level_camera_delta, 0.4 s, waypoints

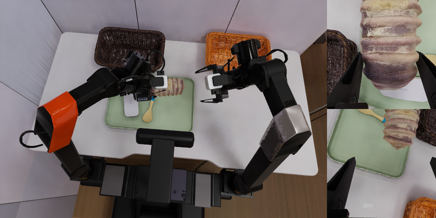R 138 645 319, -72 69 13, -17 -35 92, 93. L -24 708 347, 48 81 32, 7 34 -94, 64. Camera 872, 2 94 34, 100 -2 0

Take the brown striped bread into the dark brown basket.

R520488501499501500501 L431494598501498500459
